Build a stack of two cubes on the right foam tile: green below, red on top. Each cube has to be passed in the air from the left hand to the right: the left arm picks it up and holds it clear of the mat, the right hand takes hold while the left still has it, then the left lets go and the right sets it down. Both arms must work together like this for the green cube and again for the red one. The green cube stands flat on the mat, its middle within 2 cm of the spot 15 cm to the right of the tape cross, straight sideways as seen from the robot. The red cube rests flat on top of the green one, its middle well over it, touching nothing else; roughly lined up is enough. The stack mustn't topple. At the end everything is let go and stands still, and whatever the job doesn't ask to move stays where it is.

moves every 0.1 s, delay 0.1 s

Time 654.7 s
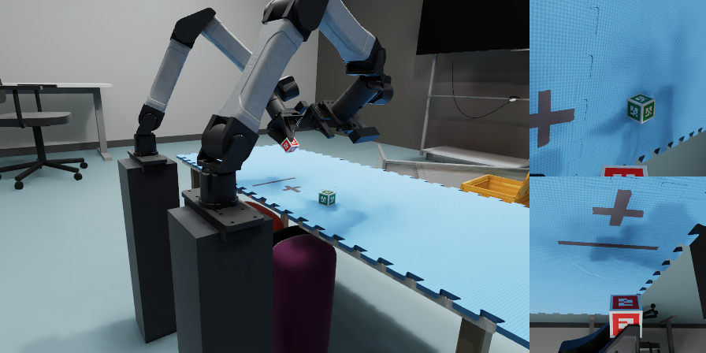C515 R530529479450571550427497431074 L517543488548572449550430449029

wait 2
R498505502
R495511505
R487525511
R479536517
R476539521
R477536524
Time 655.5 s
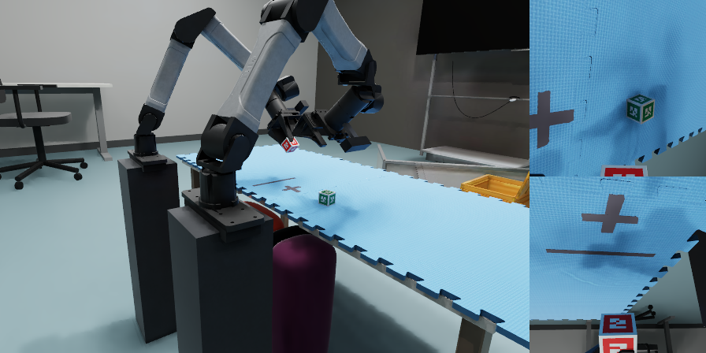C515 R525536481448571548428495431074 L517543488548572449550430449029

R487524521503502497500
R494514517503502496500
R502506511503502497500
R505502506502502497500
R504502502
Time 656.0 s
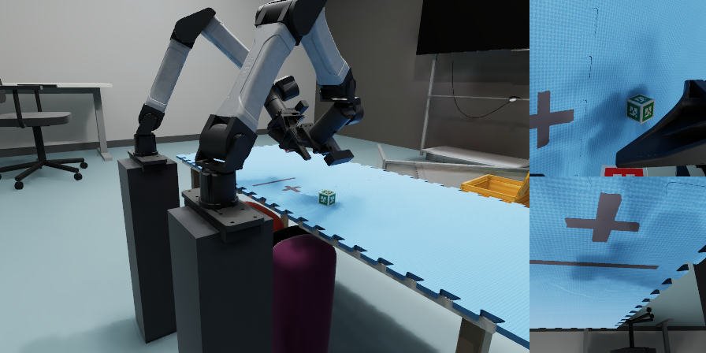C515 R518545488449571549428496430074 L517543488548572449550430449029

R502502500
R501502499
R501502498
R501502498
hold
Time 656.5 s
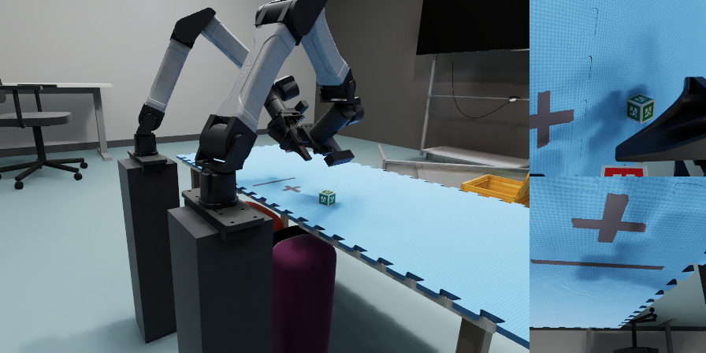C515 R518545488450571550428497431074 L517543488548572449550430449029

hold
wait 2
R501500500500500499460
R501500499500500499460
R501500499500500500460
R501500499500500500463
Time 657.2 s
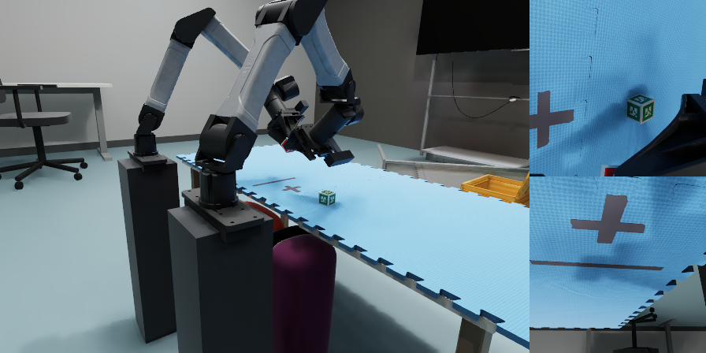C515 R518545488450571550428497431038 L517543488548572449550430449029

R500500499500500500471
R500500499500500500472
R500500499500500500472
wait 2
L501500501500499501519
L501500500500499501519
L501500500500499501518
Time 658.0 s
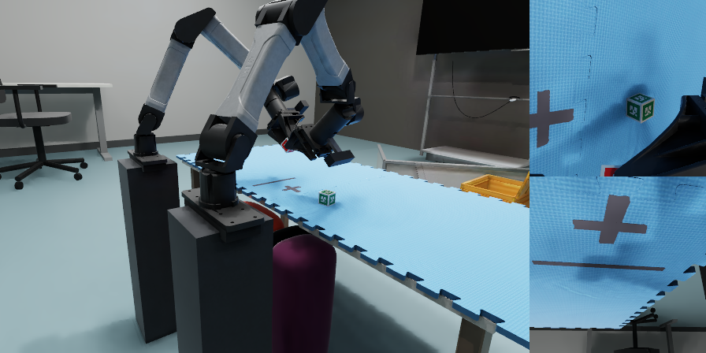C515 R519545488450571550428498431029 L517543488547572449550430449030

hold
R501498501 L498502500
R501498501 L498502499
R501498501 L498502499
R501498501 L498502499
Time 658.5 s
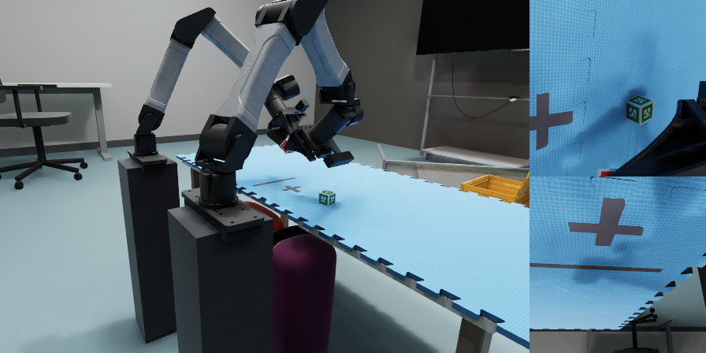C515 R518546488450571550428497431029 L518542488548572449550430448047

R505501496 L496498502499500501523
R509505491 L493495505499500501523
R519507477494500494490 L486486513499500501512
R529510463487500488490 L479477520
R531510455479500483490 L474471530
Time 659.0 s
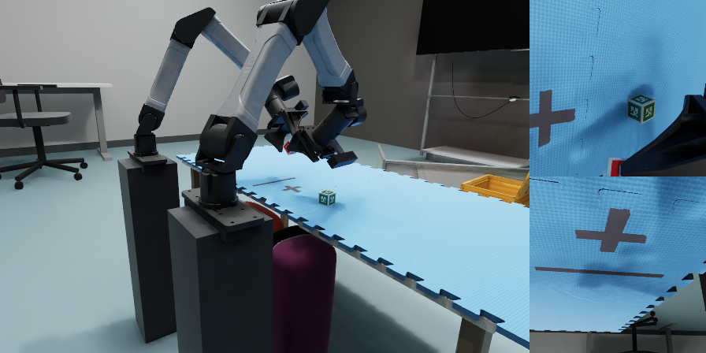C515 R521547485452573549427498431029 L517542489547572449552431449070

R530505455475499478490 L472465534500502497500
R528497459474498475490 L473468532500503496500
R529491461474498472490 L472475528499505497500
R531494460474498472490 L475484522498505498500
R532499457473498472490 L478489518498505499500
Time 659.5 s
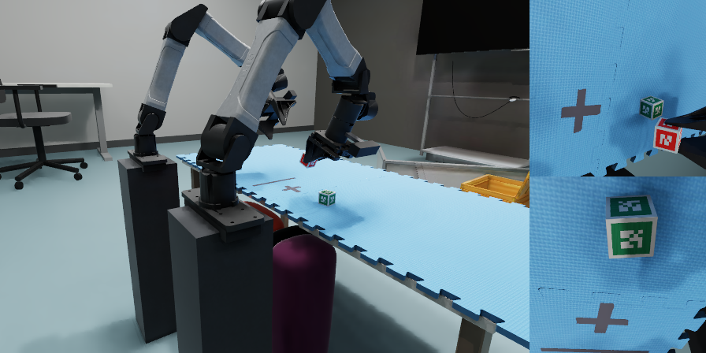C515 R532552469474594523426496432029 L509535504549573452553432450070

R530509459477499478490 L483492511497505499500
R527515463482499483490 L487493506497505499500
R519519472489499489490 L491495501497504499500
R513523479494499493490 L492498499497503499500
R512519489499499495490 L493498498497503499500
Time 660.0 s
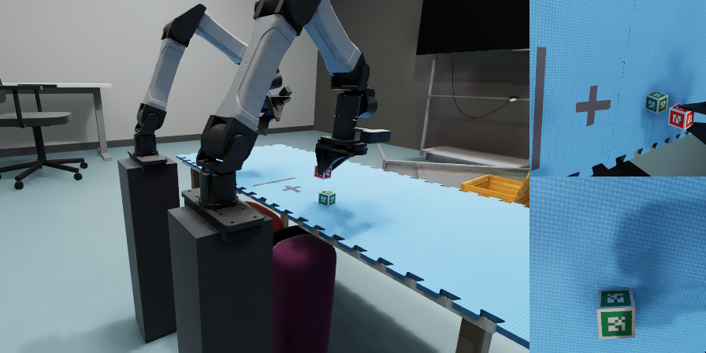C515 R540558456493600499427494432029 L506533509548573451551432448070

R511515497501499496490 L494498498497502499500
R509510501501499497490 L494498498497502500500
R506508501 L494498498497502500500
R503508500 L495499499497501500500
R502508499 L497499499
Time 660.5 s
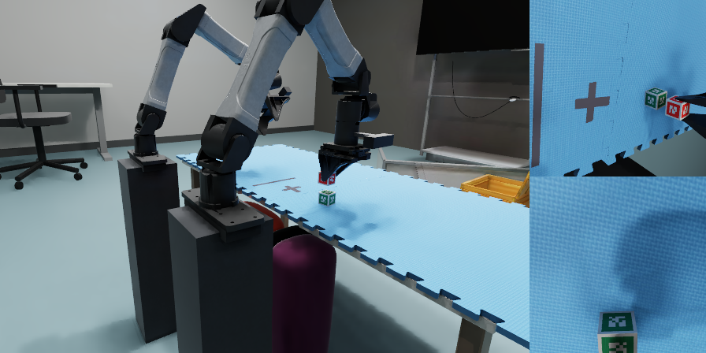C515 R542560455497600499427497431029 L505533508548572450550431448070

R502508499
R502507499
R501505499
R501502499
hold
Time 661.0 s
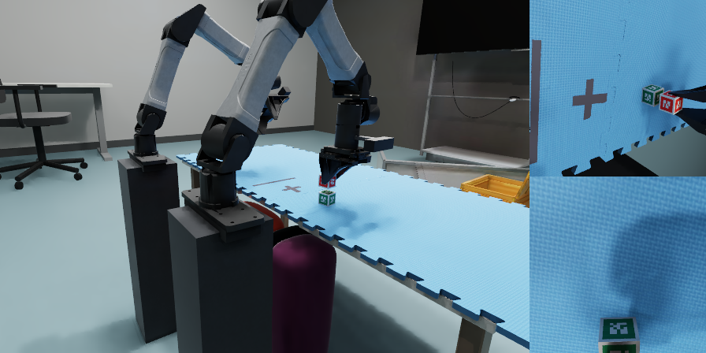C515 R542563455497600498428497431029 L504532508548571448550430449070

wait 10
R500503499
R500505499
R500508499
R501507500
R502508501
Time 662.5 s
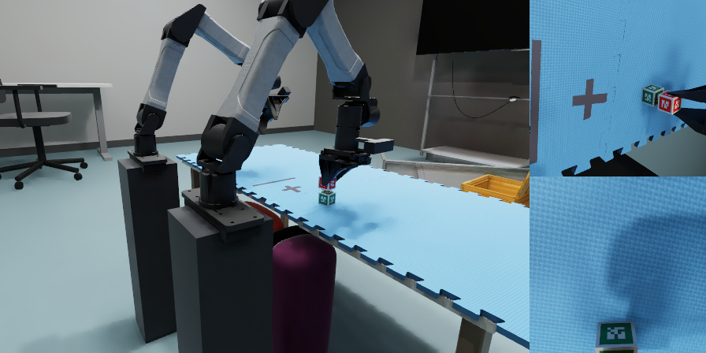C515 R542564454497600498427496431029 L504532508548571448550430449070

R502508501
R502506501
R502504501
R502502501
R502501501
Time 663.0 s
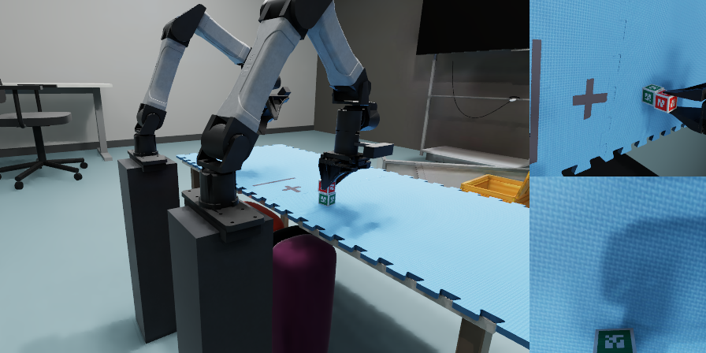C515 R542566454497600498427496431029 L504532508548571448550430449070

R502501501
R502501501
hold
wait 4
R501499501501500499520
R501499501501500499520
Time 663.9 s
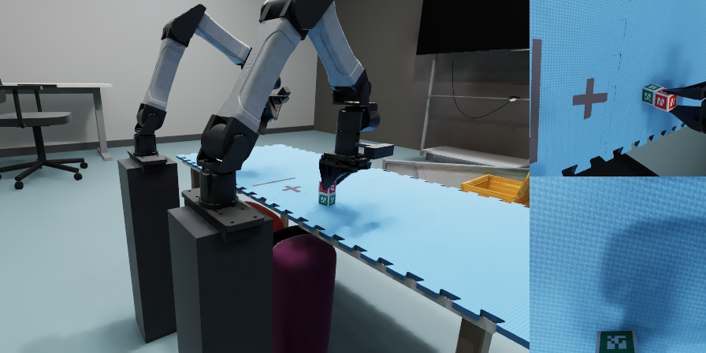C515 R542566454497600498428496431029 L504532508548571448550430449070

R500499501501500500519
hold
hold
hold
hold
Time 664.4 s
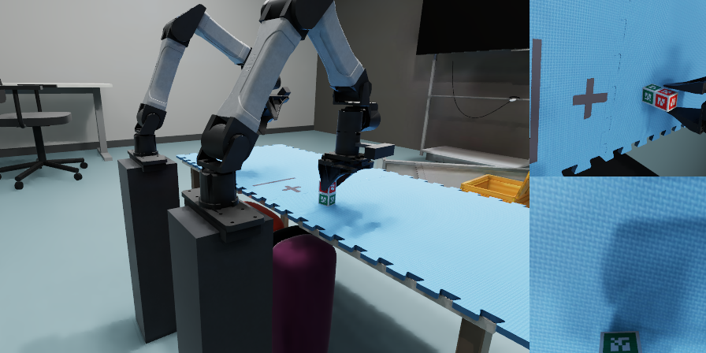C515 R543566454498600499427497431047 L504532508548571448550430449070

hold
R498493500500500500524
R499487500500500500524
R497469497500500500513
R496452494
R493437489
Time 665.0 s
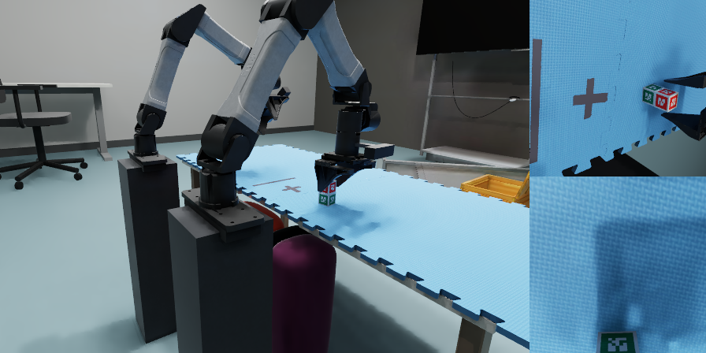C515 R542566454497600498428496431071 L504532508548571448550430449070

R492427485
R490435482
R488447479
R487464481
R487475483
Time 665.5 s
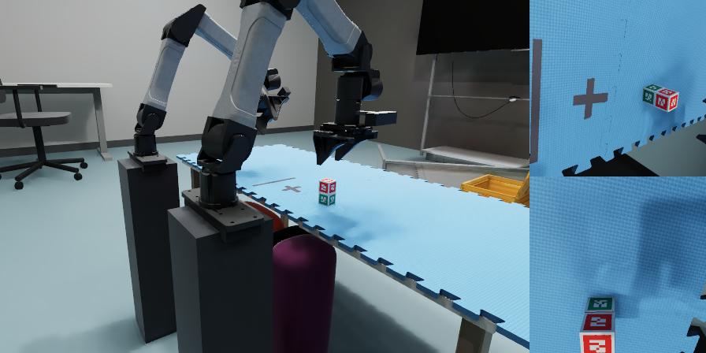C515 R540546448499600500427499432071 L504532508548571448550430449070

R489483488
R490487491
R492489494
R493489495
R493488495
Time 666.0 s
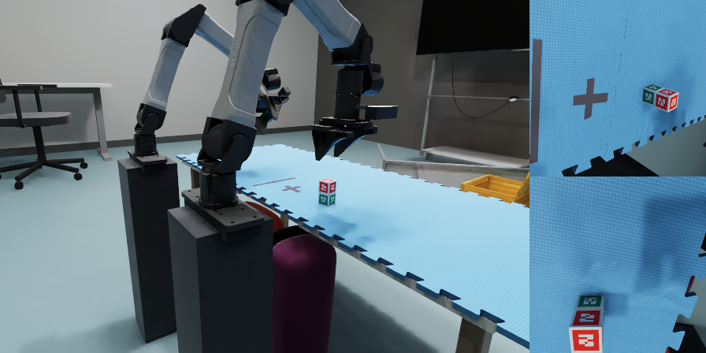C515 R539544446498600499427498431071 L504532508548571448550430449070

R493488495
R495490496
R496493498
R498498499
hold
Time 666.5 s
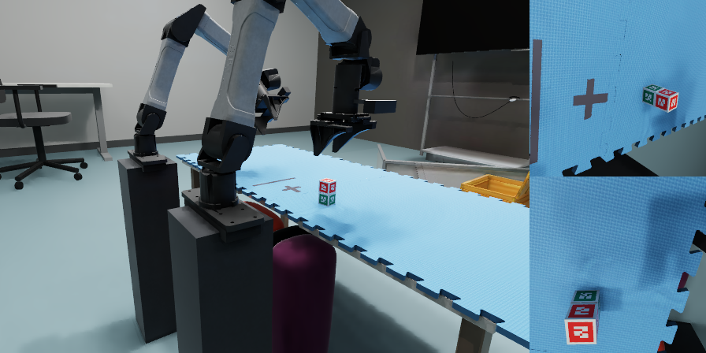C515 R537541445498600499427497431071 L504532508548571449550430449070

hold
hold
hold
hold
hold
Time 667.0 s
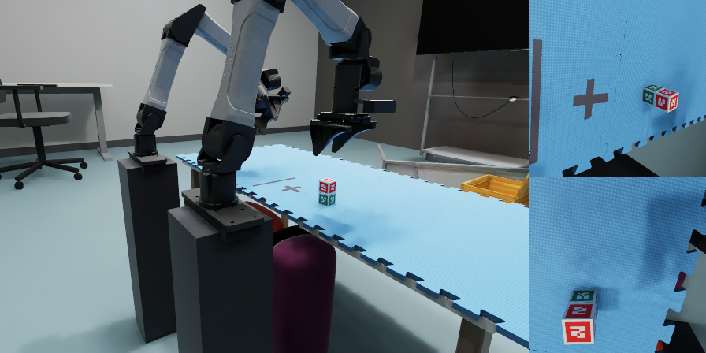C515 R537541445497600498428497431071 L504532508548571449550430449070

hold
hold
hold
hold
hold
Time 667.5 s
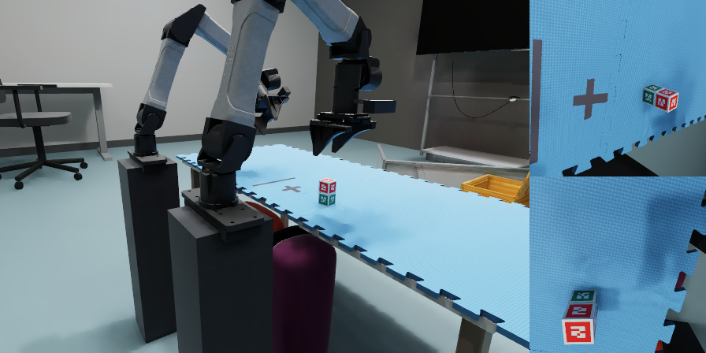C515 R537541445497600498428497431071 L504532508548571449550430449070

hold
hold
hold
hold
hold
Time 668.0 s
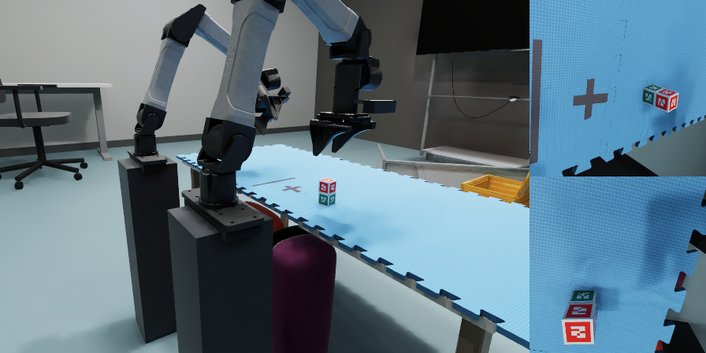C515 R537541445497600498428497431071 L504532508548571449550430449070

done
